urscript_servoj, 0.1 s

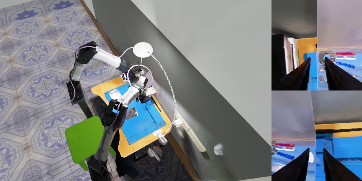R joints 39 141 114 -42 13 38, 456 12 35, 42 5 -91, -1 -100 -6, 32. L joints -17 120 78 -24 -5 -16, 457 183 37, 42 -5 -91, -1 -100 5, 33. Camera 144 -506 1074, 22 50 -84, 91 -41 0
servoj([0.6814, 2.4526, 1.9912, -0.7314, 0.2278, 0.6606]) # right
rq_move(163) # right
servoj([-0.3004, 2.0918, 1.3656, -0.4135, -0.0810, -0.2868]) # left
rq_move(161) # left

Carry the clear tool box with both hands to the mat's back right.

servoj([0.6818, 2.4593, 1.9789, -0.7096, 0.2279, 0.6608]) # right
rq_move(164) # right
servoj([-0.2983, 2.1006, 1.3484, -0.3900, -0.0764, -0.2851]) # left
rq_move(162) # left
